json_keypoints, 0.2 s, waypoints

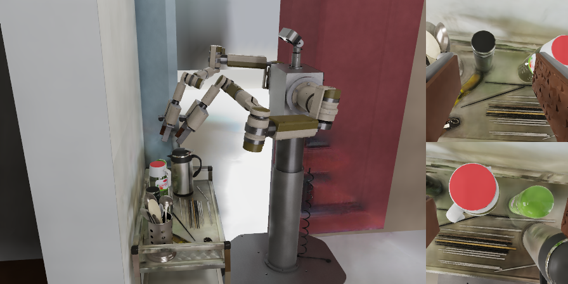R 620 -39 396, 36 4 -93, 13 -99 1, 84. L 546 179 460, 59 -3 -81, 7 -99 9, 48. Camera 552 1717 1000, -9 -93 -34, -100 10 0
{"right": {"points": [577.1, -44.2, 508.3, 613.3, 12.2, 396.0, 626.6, -90.9, 396.7]}, "left": {"points": [475.4, 183.4, 557.0, 548.2, 145.4, 463.0, 543.2, 213.3, 456.6]}}

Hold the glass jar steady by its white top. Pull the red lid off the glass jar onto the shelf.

{"right": {"points": [610.4, -16.4, 463.9, 635.5, 40.0, 348.6, 652.4, -62.7, 349.0]}, "left": {"points": [486.9, 175.8, 492.6, 572.2, 131.0, 413.9, 564.6, 194.4, 397.2]}}
